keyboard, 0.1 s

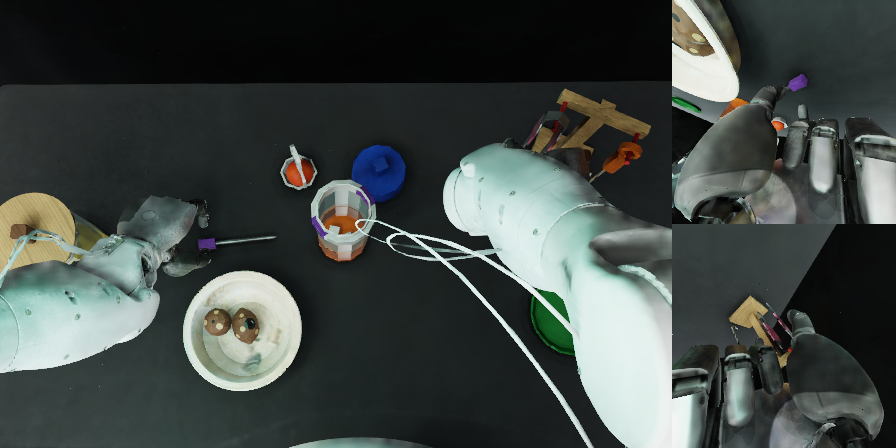R 276 802 293, -3 91 42, -96 -15 25, 60, tips -60 -56 201, -57 -128 201, -26 -72 102, -8 -80 92, 10 -87 83. L -205 908 204, 20 98 3, -16 1 99, 32, tips -45 77 193, -45 118 194, -23 77 100, -6 82 91, 13 89 80. Camera 951, 0 97 24, 100 0 0

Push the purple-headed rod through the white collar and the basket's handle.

R> z2 L> f3
